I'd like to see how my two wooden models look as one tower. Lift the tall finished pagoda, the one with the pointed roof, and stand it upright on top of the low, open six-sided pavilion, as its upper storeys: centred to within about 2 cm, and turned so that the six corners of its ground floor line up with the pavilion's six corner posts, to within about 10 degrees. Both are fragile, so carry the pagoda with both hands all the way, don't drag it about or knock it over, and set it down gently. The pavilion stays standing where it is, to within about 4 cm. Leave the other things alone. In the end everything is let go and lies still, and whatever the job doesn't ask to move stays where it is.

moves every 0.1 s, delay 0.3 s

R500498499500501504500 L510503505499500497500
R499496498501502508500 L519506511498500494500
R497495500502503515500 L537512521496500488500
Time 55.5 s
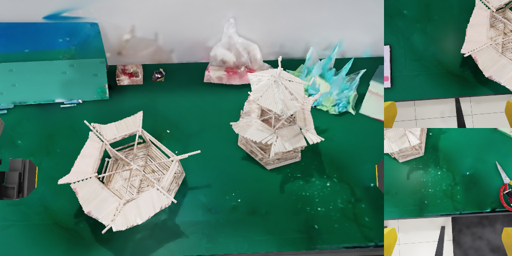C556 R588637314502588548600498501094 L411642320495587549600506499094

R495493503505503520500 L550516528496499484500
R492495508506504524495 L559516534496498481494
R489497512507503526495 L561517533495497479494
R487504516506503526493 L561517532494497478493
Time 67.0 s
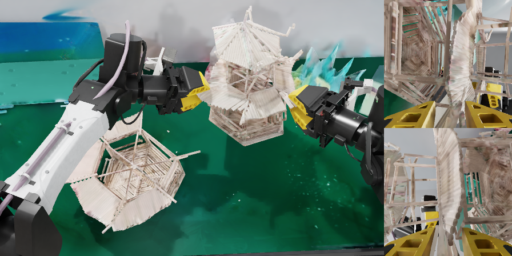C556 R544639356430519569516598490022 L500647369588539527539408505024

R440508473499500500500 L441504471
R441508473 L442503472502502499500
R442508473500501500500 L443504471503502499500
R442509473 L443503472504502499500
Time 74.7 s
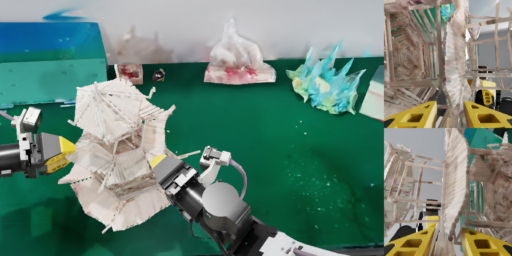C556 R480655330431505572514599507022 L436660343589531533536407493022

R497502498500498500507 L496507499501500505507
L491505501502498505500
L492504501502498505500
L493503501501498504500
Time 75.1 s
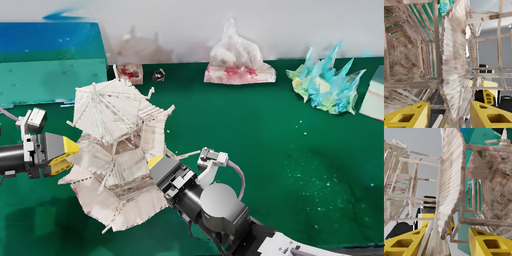C556 R479656330430506571516598508034 L438661342590531531536407492033

R501499499499500501516 L493501500500498502516
R502499499499500501516 L494501500499499501516
R506495498500501502522 L493499499499499500522
R509491497501502502515 L492498498500500500515
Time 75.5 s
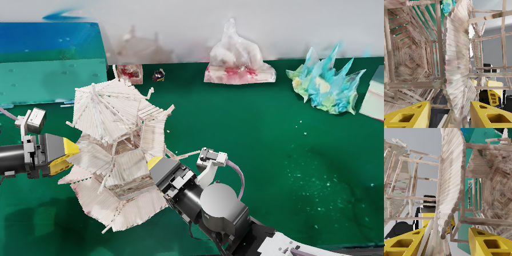C556 R479657329429506570516598508038 L437661342588534532539409490037

R517487491501503503507 L483494497501497500507
R523483484502503504500 L475491497503495501500
R521483487502504504500 L480491500504496501500
R521481490502504504500 L482489500505494502500
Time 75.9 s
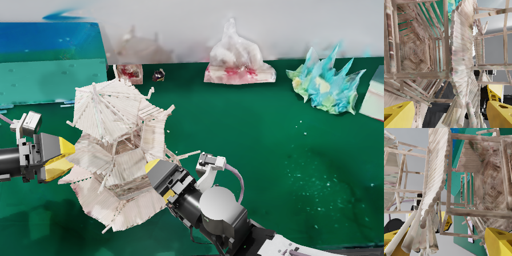C556 R479660327427509568518598506063 L434662340588535533539408493062

R521478491503504504500 L484488499505493501500
R522471491504505506500 L483487496503491500500
R520467492505505507500 L486491494499491499500
R516471497504505506500 L492496496497494497500
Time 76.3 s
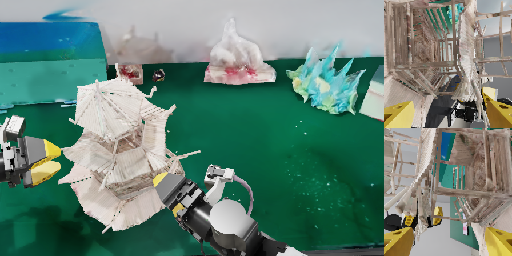C556 R483663321427513567521598504064 L427660338585536539541409494062

R516473499504505506500 L494497497497494497500
R516474500504506506500 L494498498497493497500
R516474499504506506500 L493496497497492497500
R515473499504506506500 L493495496496492496500
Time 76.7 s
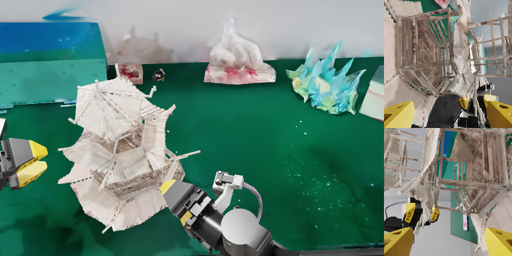C556 R486662317426512566520598505064 L422657337581536547543410495062

R516473499504506506500 L493496496496492496500
R516474501504506506500 L495498497496493496500
R514475503503506506500 L497498498496496496500
R512475505503506506500 L499499499495498496500
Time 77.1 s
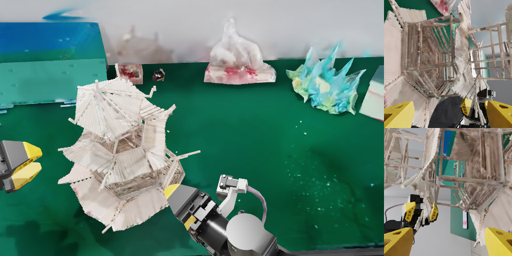C556 R488662315426512566520598505064 L420656336577536553544410497062

R511475506503506506500 L500500500496499497500
R511475506504506506500 L500500501497499497500
R510475506504506506500 L500500501498499497500
R509479506503505505500 L500500501498499498500
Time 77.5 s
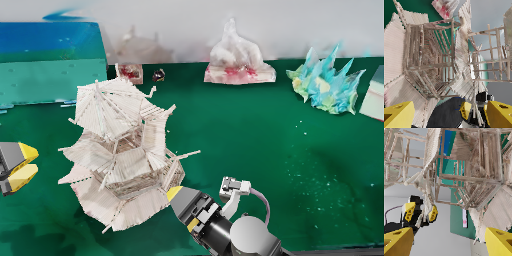C556 R489661314426512566520598505064 L419656335575536556543410499062

R506486505502504504500
R504491504501503503500
R502494503
R501495502
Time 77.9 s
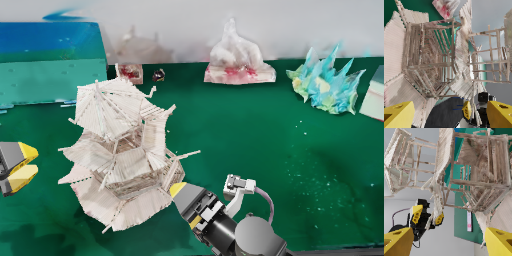C556 R491657315427508568517598507064 L419656335575536556542409502062

R500496501
R499496501
R499497500
R498497500
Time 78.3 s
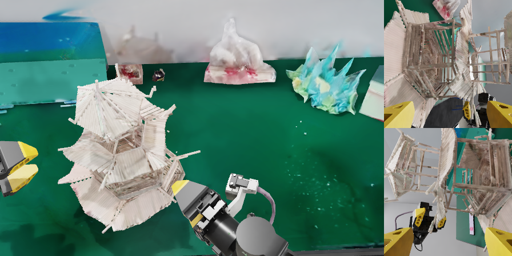C556 R492656315429507570516599506064 L419656335575536556542409502062

R498497500
R499497500
R499497501
R499497501
R499497500
R499497500
R499498500
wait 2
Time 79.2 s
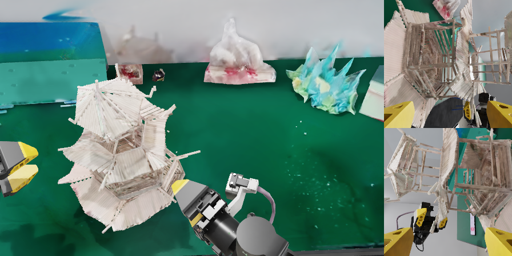C556 R492656315429506570515599507064 L419656335575536556541409502062

hold
hold
hold
hold
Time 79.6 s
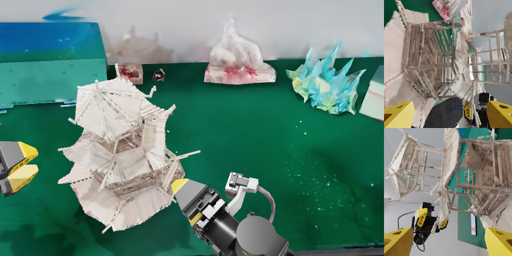C556 R492655315429506570515599507064 L419656335575535556541409502062

hold
hold
hold
hold
